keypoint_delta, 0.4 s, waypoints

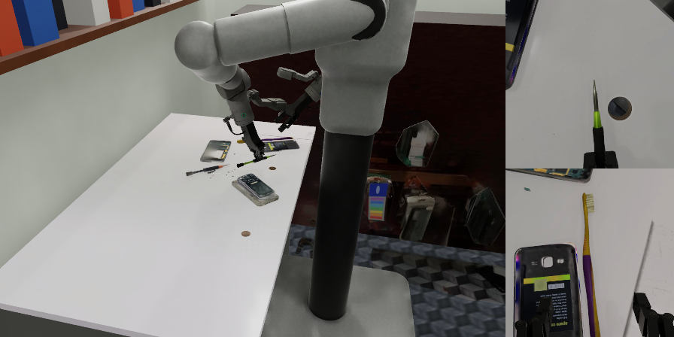R 95 552 1295, -70 70 -10, -13 1 99, 68. L 22 577 1101, 29 94 18, 54 -1 -84, 8. Camera 616, 0 49 87, 100 -1 0

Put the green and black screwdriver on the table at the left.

R500500500500500504501500495 L489479327482500533480500510
